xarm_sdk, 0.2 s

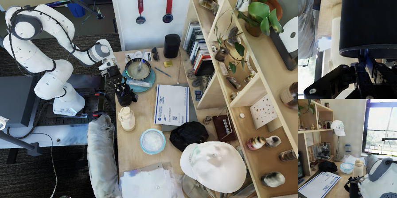R 356 -19 188, 30 -82 -49, 94 35 -2, 13. Camera 474 -630 1266, 4 45 -89, 100 -9 0
arm.set_servo_cartesian([355.6, -18.7, 187.9, -178.1, 60.6, 112.1])
arm.set_gripper_position(124)

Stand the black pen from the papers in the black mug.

arm.set_servo_cartesian([364.8, -10.9, 184.6, -179.9, 60.2, 109.6])
arm.set_gripper_position(0)
